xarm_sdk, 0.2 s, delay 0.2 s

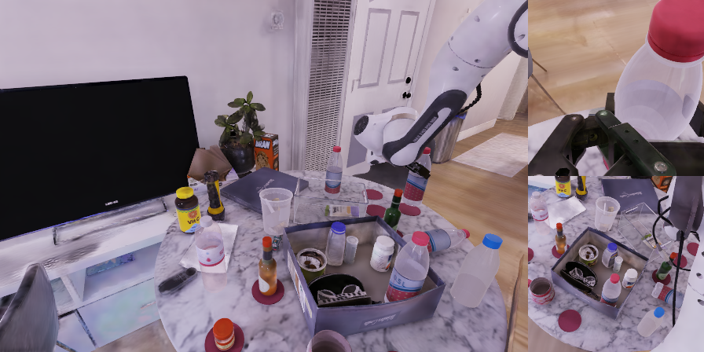R 470 -387 170, -44 -69 -58, -85 53 1, 66. Camera 280 617 600, 63 -63 -46, -71 -70 -2
arm.set_servo_cartesian([469.9, -386.6, 169.9, 178.6, -54.5, -120.6])
arm.set_gripper_position(640)

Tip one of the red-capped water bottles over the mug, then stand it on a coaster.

arm.set_servo_cartesian([474.1, -389.3, 140.2, 179.1, -54.7, -120.5])
arm.set_gripper_position(251)
